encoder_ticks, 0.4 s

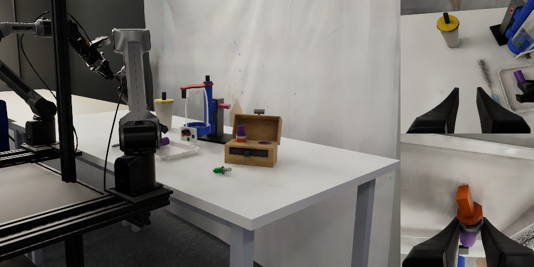R joints 54 119 -72 -43 33 -97, 289 53 25, 49 11 -86, -20 98 1, 28. L joints -7 48 -46 -2 49 2, 245 278 248, 67 -4 -74, -9 -100 -3, 25. Camera -523 -1103 349, 65 73 -20, 75 -66 0
2667,3396,1230,1561,2425,939,28,1966,2599,1527,2031,2610,2066,25

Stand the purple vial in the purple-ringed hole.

2677,3396,1244,1494,2424,1004,0,1966,2599,1527,2031,2610,2066,26
